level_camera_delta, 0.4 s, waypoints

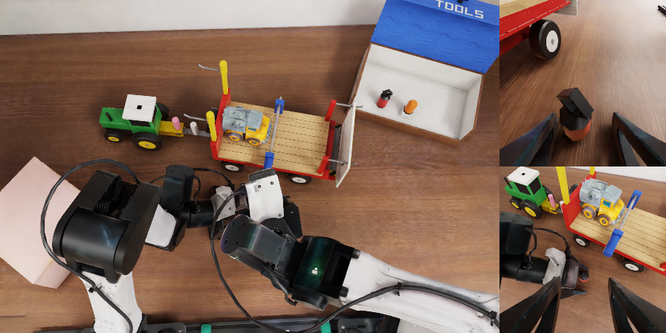R 14 710 207, -24 65 72, 95 0 31, 47. L 1 884 236, 90 41 15, 17 -2 -98, 56. Camera 898, 0 93 36, 100 0 0

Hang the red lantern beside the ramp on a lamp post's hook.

R500500500500500500501 L501497508502499500501
